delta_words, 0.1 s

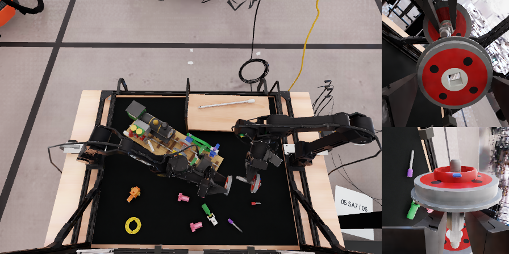R 207 840 172, -26 46 -85, -14 -89 -44, 16. L 117 858 157, 96 5 -29, -16 -73 -66, 68. Camera 1043, -1 91 41, 100 1 0

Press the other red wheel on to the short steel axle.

R left 1 up 1 away 2 tipaway 1 ccw 1 tipleft 2 close 16 L tipaway 0 close 12
